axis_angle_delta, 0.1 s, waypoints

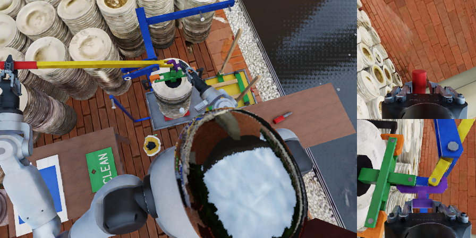R 492 -83 634, 93 36 -10, 6 14 99, 40. L 529 492 885, 99 -14 1, -7 -40 92, 34. Camera 50 58 1474, 22 -6 -97, -28 -96 0

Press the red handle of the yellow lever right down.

right position: 0.0 0.0 -0.1; rotation: 0.65 -0.49 -0.58 0.1; gripper: 0.0
left position: 0.0 1.2 -2.9; rotation: -0.35 0.84 0.42 0.8; gripper: 3.3
